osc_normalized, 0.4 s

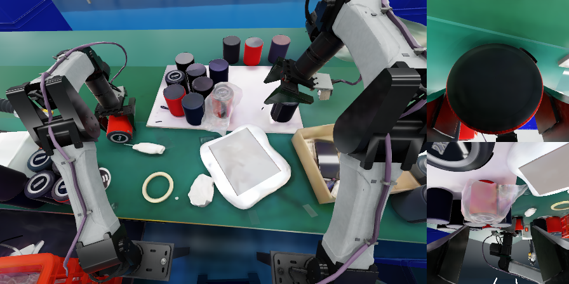R 455 -129 164, 2 37 -93, -100 8 1, 87. L 393 383 29, -15 -5 -99, 27 -96 0, 86. Camera 45 -6 546, 50 8 -86, 7 -100 -5

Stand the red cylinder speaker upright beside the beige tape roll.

[0.000, 0.000, 0.000, 0.000, 0.000, 0.000, -1.00, 0.170, 0.046, 0.048, 0.038, -0.202, 0.000, -1.00]
